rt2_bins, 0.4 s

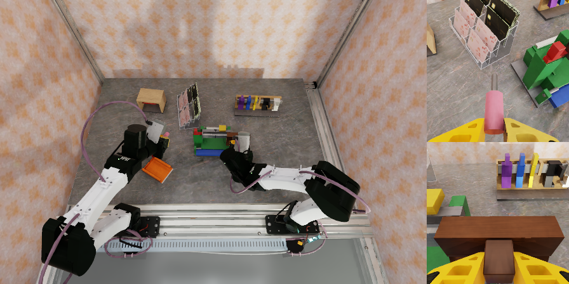R 297 -105 134, 93 -6 -36, -6 -100 0, 20. L 295 191 174, 73 -36 -58, -44 -90 1, 14. Camera -164 10 953, 49 -1 -87, -1 -100 1

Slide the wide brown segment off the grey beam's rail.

0 128 116 128 128 128 129 207 128 128 128 128 128 128 226
